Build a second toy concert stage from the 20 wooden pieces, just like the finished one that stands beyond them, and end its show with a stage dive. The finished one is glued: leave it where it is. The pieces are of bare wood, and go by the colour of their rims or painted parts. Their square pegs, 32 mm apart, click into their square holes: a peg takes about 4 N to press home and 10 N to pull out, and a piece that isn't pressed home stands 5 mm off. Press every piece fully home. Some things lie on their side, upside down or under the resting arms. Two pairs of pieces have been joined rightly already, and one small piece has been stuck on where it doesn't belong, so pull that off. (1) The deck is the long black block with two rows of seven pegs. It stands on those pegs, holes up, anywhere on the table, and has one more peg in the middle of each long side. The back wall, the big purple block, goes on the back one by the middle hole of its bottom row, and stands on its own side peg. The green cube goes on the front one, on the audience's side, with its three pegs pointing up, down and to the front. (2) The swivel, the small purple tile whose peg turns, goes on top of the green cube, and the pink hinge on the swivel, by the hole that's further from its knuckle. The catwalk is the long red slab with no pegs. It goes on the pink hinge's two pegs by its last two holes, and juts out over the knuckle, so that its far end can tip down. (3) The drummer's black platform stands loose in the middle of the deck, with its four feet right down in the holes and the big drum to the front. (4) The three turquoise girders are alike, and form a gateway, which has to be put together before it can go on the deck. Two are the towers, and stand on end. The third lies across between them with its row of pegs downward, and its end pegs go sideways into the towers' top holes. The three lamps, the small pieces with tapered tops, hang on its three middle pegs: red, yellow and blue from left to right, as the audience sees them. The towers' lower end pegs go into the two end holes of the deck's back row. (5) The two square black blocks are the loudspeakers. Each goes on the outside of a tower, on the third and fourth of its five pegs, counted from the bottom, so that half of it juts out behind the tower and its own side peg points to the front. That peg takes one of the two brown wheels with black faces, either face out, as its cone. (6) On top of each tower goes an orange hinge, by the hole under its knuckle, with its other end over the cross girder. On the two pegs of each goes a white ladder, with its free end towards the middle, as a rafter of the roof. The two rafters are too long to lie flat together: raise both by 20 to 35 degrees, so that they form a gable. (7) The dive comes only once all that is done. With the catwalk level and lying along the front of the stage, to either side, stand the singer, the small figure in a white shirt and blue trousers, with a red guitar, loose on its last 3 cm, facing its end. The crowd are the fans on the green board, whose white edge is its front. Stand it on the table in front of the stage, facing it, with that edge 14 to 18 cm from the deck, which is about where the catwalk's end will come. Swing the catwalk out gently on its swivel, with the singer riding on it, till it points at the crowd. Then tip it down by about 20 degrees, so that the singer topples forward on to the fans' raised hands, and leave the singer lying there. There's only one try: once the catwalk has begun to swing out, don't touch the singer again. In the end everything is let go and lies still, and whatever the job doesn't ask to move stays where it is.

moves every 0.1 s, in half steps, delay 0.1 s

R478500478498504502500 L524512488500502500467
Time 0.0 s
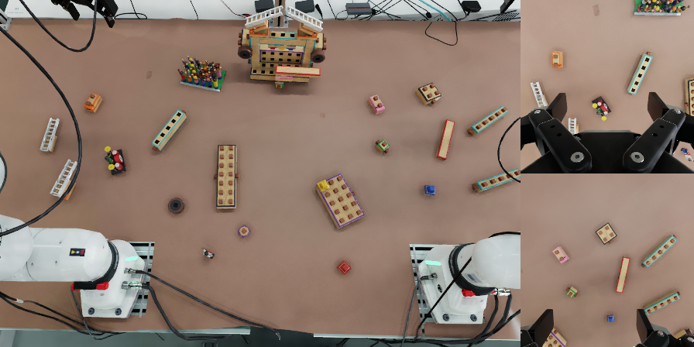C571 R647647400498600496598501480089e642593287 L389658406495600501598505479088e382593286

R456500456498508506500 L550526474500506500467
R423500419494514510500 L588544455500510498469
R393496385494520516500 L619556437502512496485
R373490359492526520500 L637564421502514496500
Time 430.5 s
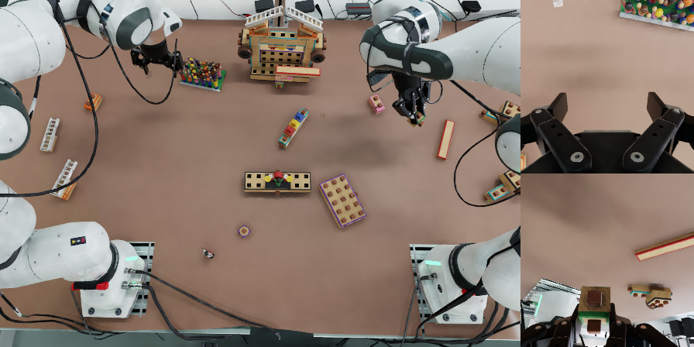C571 R613711367544571445578501563032e615608308 L417717409487599499599513495087e382603308

L699494384520498508500e581476435
L691494370520498504500e571476429
L679492357520496502500e561476422
L665490347520496500500e551478420
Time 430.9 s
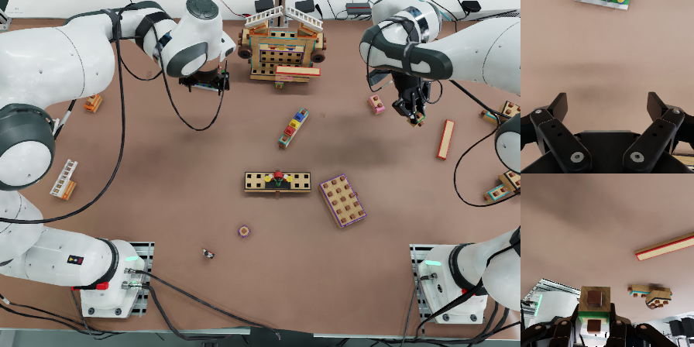C571 R613712367544571445578501563032e615608308 L453717392484598508599516496087e395600301

L653490341520496496500e541478418
L639490335518496494500e529478420
L621490333518496492500e519480422
L605490335516496490500e511480424
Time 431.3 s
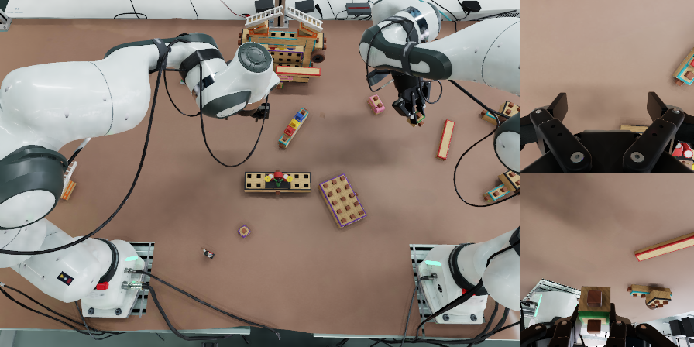C571 R614712368544571445578500563032e615608308 L482715367487598516599514498087e403598291

L589490339514498488500e503482430
L573490345512498488500e495484434
L557490352510498488500e488484442
L543492364508496488500e486486450
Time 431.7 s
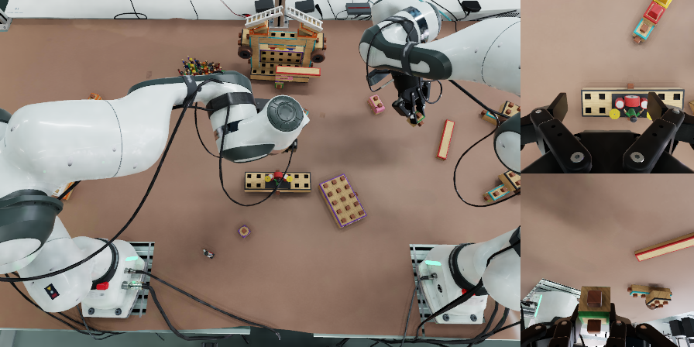C571 R613712368544571445578501563032e615608308 L500714341493597522600508498087e406596281

L531494380506496490500e484488458
L521496398504496492500e482490464
L513496418504496492500e484490472
L504498438504496494500e484492478
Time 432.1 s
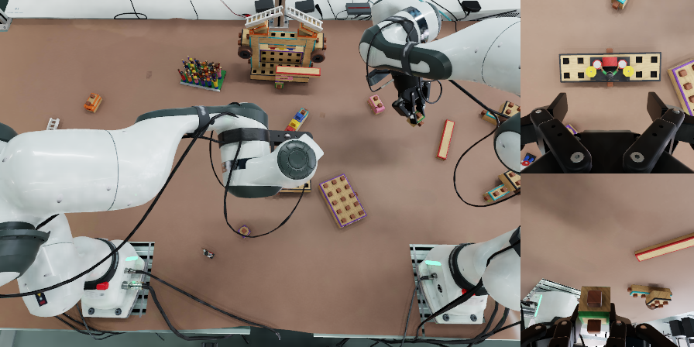C571 R613712368544571445578501563032e615608308 L508712322498597524600502498087e406595275

L494500460502496496500e484492484
L486502480e484494490
L484502494
L482502500
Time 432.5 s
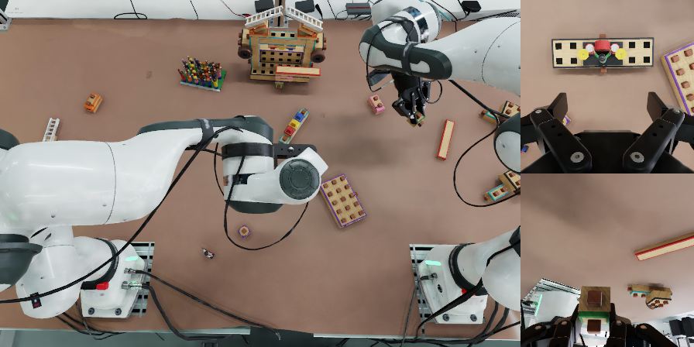C571 R613712368544570445578501563032e615608308 L511712315500597525600501498087e406595273

L484502500
L484502498
L484502496
L486502496
